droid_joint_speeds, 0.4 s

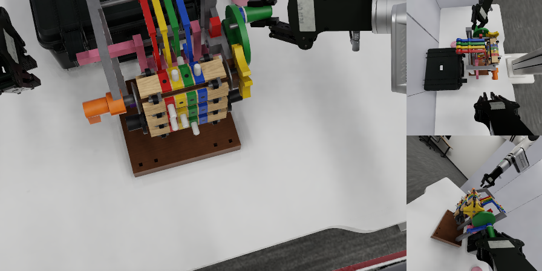R joints 24 95 -108 -54 -52 -52 24, 448 -100 238, 44 82 -37, 64 0 77, 20. L joints -67 -89 91 55 -59 -106 65, 420 182 284, 2 -17 -99, -100 -1 -2, 18. Camera 110 69 822, 32 -9 -94, -27 -96 0

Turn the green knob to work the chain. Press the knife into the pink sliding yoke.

[0.01, 0.03, 0.01, 0.06, 0.01, -0.02, -0.05, 0.88, 0.00, 0.00, 0.00, 0.00, 0.00, 0.00, 0.00, 0.73]
